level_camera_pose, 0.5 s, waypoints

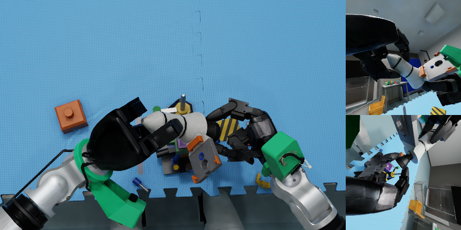R 64 809 216, -100 2 3, 2 -9 100, 35, tips -3 60 135, -4 103 133, -43 38 56. L -10 746 208, 62 42 66, -64 76 12, 37, tips 10 -63 134, 7 -106 135, -37 -38 67. Camera 1040, 0 96 29, 100 0 0
R516702304400502503502491600035t500500500i500500500m500500500 L498686302562542566436576512037t500500500i500500500m500500500

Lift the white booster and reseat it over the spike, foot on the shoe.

R515701304400502503503492600000i500501500 L498686302562542566436576512000
